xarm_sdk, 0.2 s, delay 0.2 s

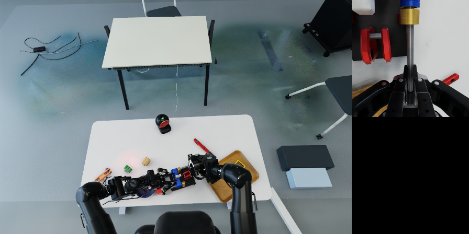R 416 -88 82, 25 7 -97, 93 28 26, 10. L 337 23 106, 26 -82 -51, -96 -28 -3, 39. Camera 79 -10 1292, 49 1 -87, -1 -100 -2
right.set_servo_cartesian([415.7, -88.4, 82.2, 165.1, 0.0, 106.6])
right.set_gripper_position(96)
left.set_servo_cartesian([336.8, 22.9, 105.9, -177.0, -59.2, -76.0])
left.set_gripper_position(376)

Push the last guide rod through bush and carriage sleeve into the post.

right.set_servo_cartesian([411.9, -74.3, 81.8, 165.1, 0.0, 106.6])
right.set_gripper_position(74)
left.set_servo_cartesian([336.7, 22.7, 105.7, -177.0, -59.2, -76.0])
left.set_gripper_position(327)
